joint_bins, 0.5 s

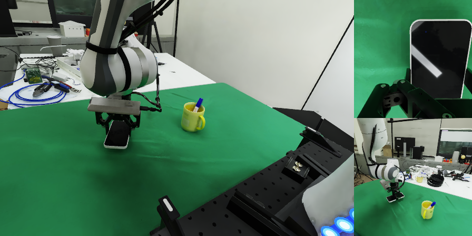R joints 22 55 -3 -108 11 163 39, 567 185 35, 2 1 -100, 49 87 2, 75. Camera 43 355 459, 66 -53 -53, -55 -83 13

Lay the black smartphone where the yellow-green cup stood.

136 133 135 138 111 125 104 100
